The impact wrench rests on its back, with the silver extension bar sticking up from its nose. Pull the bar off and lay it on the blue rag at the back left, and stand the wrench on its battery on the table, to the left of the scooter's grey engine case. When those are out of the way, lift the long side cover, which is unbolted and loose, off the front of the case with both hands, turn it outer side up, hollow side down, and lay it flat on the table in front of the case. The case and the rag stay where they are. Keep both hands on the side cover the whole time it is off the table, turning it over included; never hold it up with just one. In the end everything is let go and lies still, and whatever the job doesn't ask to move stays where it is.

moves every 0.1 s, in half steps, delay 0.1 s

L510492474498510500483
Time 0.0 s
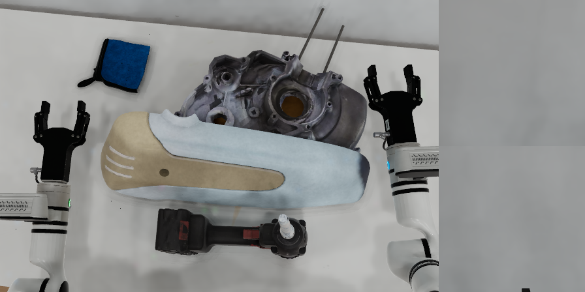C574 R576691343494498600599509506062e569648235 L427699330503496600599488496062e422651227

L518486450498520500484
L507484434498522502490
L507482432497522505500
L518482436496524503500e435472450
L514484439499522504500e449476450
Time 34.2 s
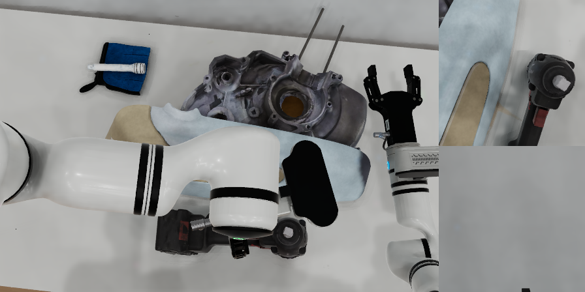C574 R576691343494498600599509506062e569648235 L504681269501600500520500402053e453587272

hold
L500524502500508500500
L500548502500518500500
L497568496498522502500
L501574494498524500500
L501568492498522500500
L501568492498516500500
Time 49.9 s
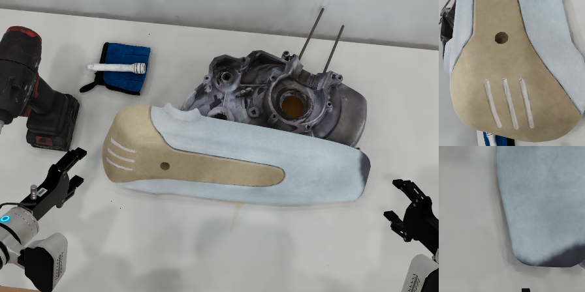C574 R578709287471568567506431573062e585611258 L435705301536561570474579445061e388628197

hold
hold
hold
hold
hold
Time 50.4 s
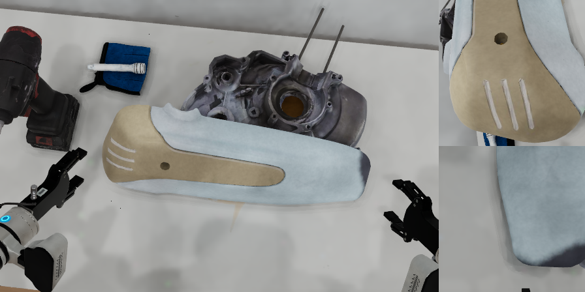C574 R578709287471568567506431573062e584612258 L436705301536561570474579445061e389629198

R496510515 L504510513
R495520529 L509522527
R491528540 L513528538
R489530542 L517530542
R487530545 L518530544502500500500
R487530545 L518530544
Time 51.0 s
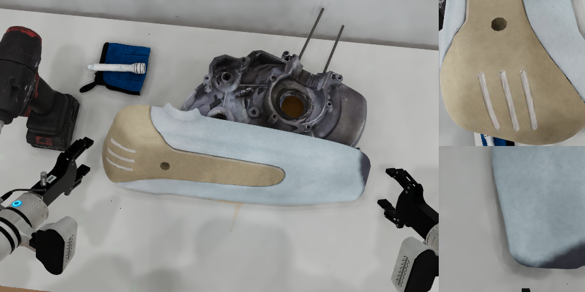C574 R577715295471569567506432573062e582614258 L437711309535561571474579445061e390633205

R484526537 L522526535e507510552
R478520528 L525520530e509508543
R476512516 L525510518
R475504510 L525504506
R476500504 L526504498
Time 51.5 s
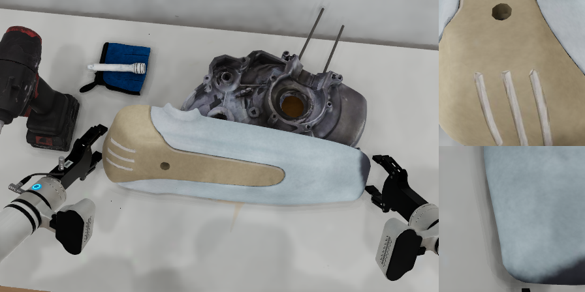C574 R573720302471568567506431572062e578616259 L442715316535561571474580445061e395638212

R476500502 L527504493
R478500504 L523504494
R474498504 L525502494
R474492500 L523498492
R475488498 L522496488
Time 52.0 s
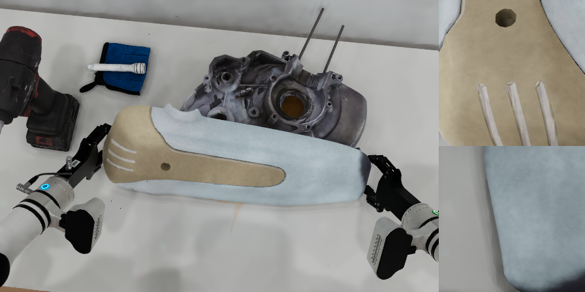C574 R571721301474570566505432573062e576616260 L444715316534561572474579445061e400642208

R475478496505496505500 L519488483
R477470494505496505500 L519478481
R478464488503498506500 L520470476
R477460486503498504500 L520468472
R477472496503496506500 L519480481
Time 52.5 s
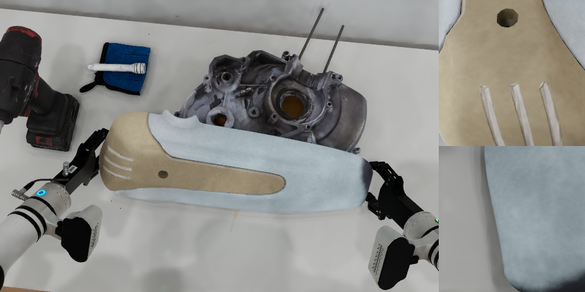C574 R571716296474570566505432573062e576614261 L444711311534561571473579445062e400643203

R477482506503496506500 L519492491
R475488508505496505500 L518496497
R477490506503496506500 L520494499
R477492508503498506500 L520494499
R481494505503498506500 L518494499
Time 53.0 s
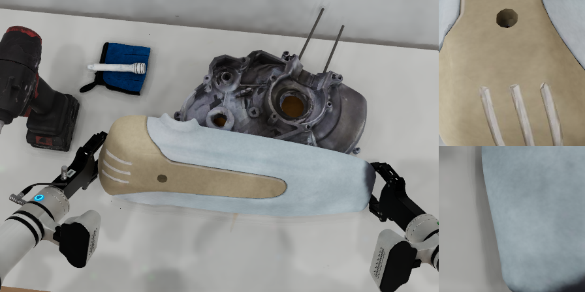C574 R571715296474569567505432573062e576612261 L444710310534562571473579445062e400642201

R479494506503496506500 L518494499
R479494506501496506500 L518494499
R478494504 L516496499
R478492504 L518494501
R478492504 L518494501
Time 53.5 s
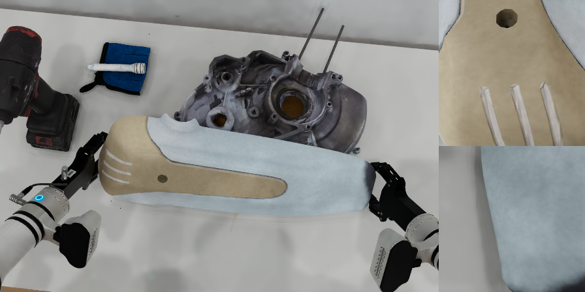C574 R571715296473569567505432573062e576612262 L444710310534562571473579445062e400642200

R478492504 L518494499
R481492505 L518494501
R481492505 L518494501
R481492505 L518494501
R477484494 L518486489
R475474484 L521476478
R475480470495498505500 L518484462493502495500
R475488462491498506500 L516498453487502496500
R471498450487496508500 L515510443483502497500
R471504446485496509500 L514516439481502497500
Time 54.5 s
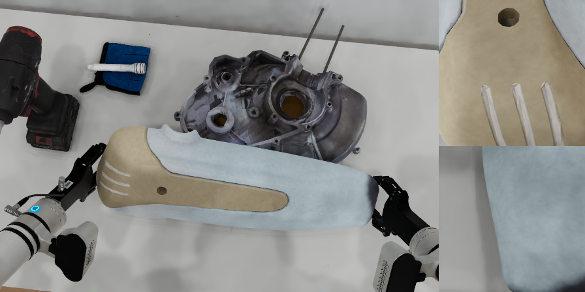C574 R571714286474574562505437578062e576610262 L444709301534566567473575439062e400641196

R470514444479496508500 L514524439475502498500
R470522444475498508500 L514530441473502498500
R470526452473496509500 L516534451471502499500
R470530456469496509500 L515538459469502497500e481496542
R470528468469494507500 L517536471467502497500e478496561
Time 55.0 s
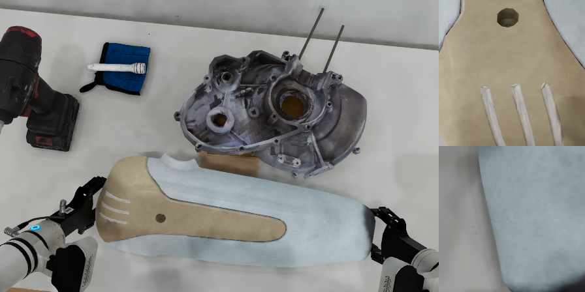C574 R570721272473586542508459591062e573608264 L443719287532581549473557423062e399640198

R473526474468494505500 L519538470465504498500
R475524486466494506500 L523534480465504498500
R476522492465494508500 L522532486463504496500
R476510502467494508500 L523518494463504496500
R477500506469494507500 L524508500463502498500
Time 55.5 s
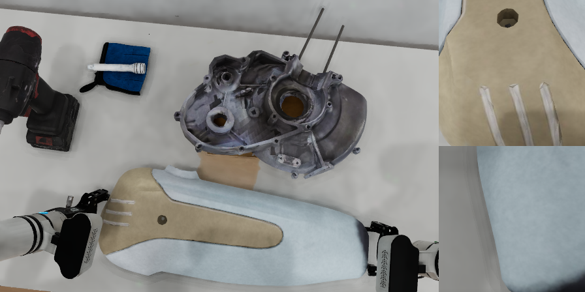C574 R569728265471595511510492599062e567605266 L442729281531593519472528408062e397639216

R475496510471492507500 L523502504467502497500
R475496506473492507500 L525500502471502497500
R474496504479494508500 L522500500477502496500
R476498504485496509500 L525498502483502495500e519486556
R484500501492498503500 L516498501492502499500
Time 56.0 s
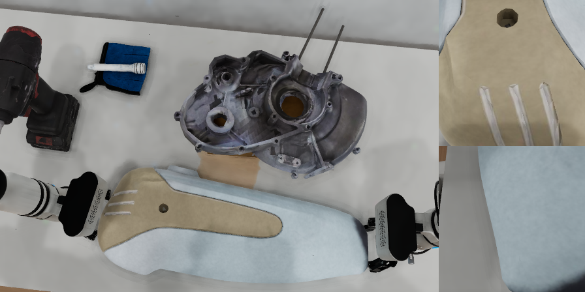C574 R569728266470595489508514599062e562607267 L442731281530595496472505404062e400637234

R492500499498498498500 L507496503501502504500
R494498501499498496500 L500496502503502506500
R499498506499498494500 L498498500503502506500
R501498506499500492500 L494500499503500508500
R503498504499498492500 L492500499504500510500
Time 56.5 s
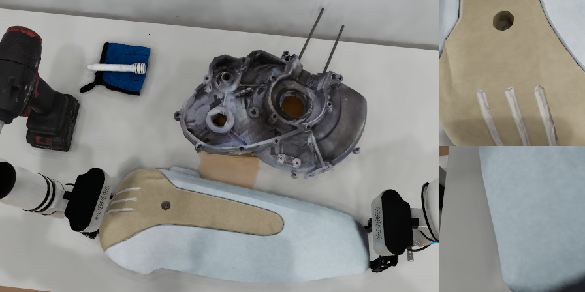C574 R570728266475596487508515599062e559608267 L442731281525597497472504404062e401636236

R502500502499498494500 L492500501501502508500
R504500501501498496500 L490500502501502506500
R508498499 L486498502
R510496500 L484498501
R513496504 L482498499
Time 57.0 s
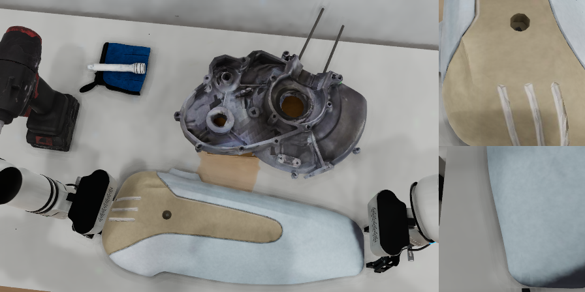C574 R571728266478597487507515599062e557607267 L440730282521598498470504405062e400635236

R511496502 L486500500
R504498501 L490500502
L494500501
L494500501
L494500501
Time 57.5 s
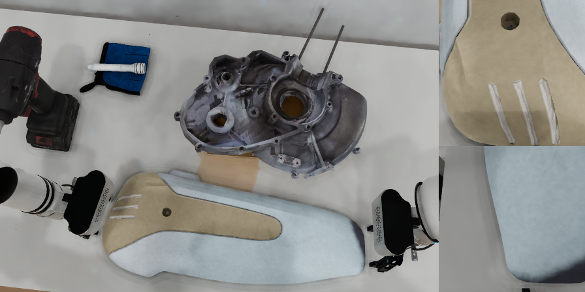C574 R573728266478597487507515599062e558607267 L439730281521598498470504405062e400635236

hold
hold
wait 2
R512480500 L486480502
R526460498 L474460502
R535428500 L464430502
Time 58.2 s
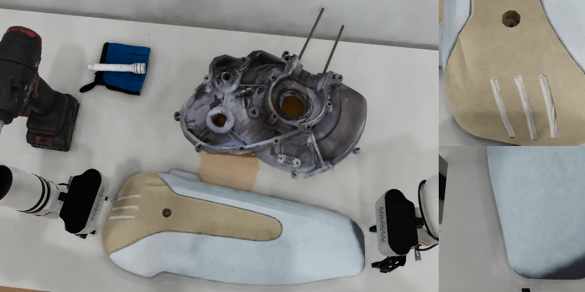C574 R575724265478597487507515599062e559603267 L437726282521598498471505404062e397632236

R533408503 L461412498
R528404508 L464406502
R524408508 L467412499
R511444506 L482448501
R501480506 L492484499e488478504
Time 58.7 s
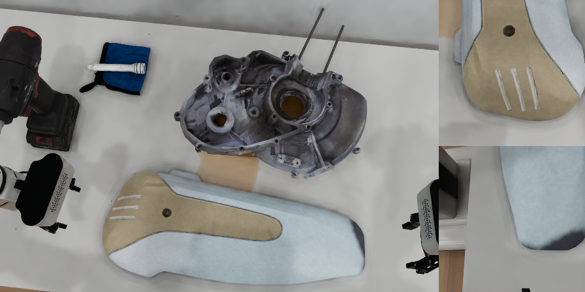C574 R582704266478597487507515599062e560591268 L429706282521598498471505404062e390624235

R496498501 L502498498e494488503
hold
hold
hold
hold
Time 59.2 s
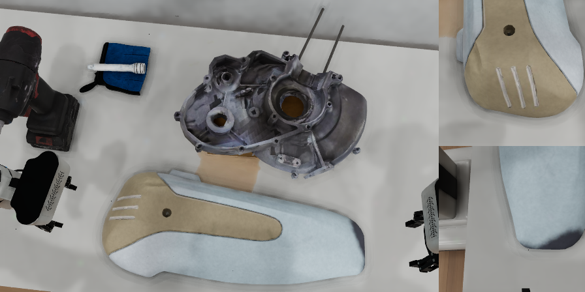C574 R582704265478597487507515599062e560590268 L430706282521598498471504404062e389622236

hold
hold
hold
hold
hold
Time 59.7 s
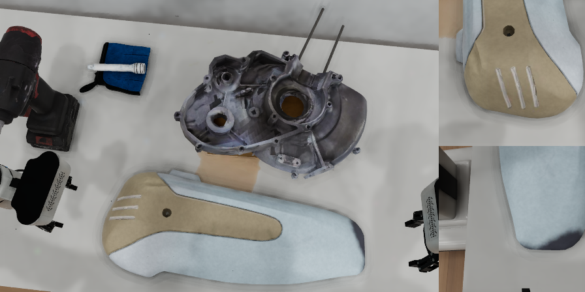C574 R582704266478597487507515599062e560590268 L430706282521598498471504404062e389621236

hold
hold
hold
hold
hold
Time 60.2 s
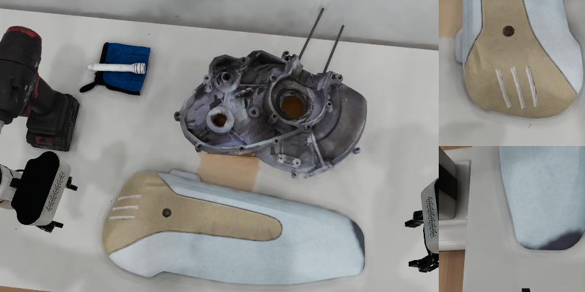C574 R582704266478597487507515599062e560590268 L430706282521598498471504404062e389621236

done
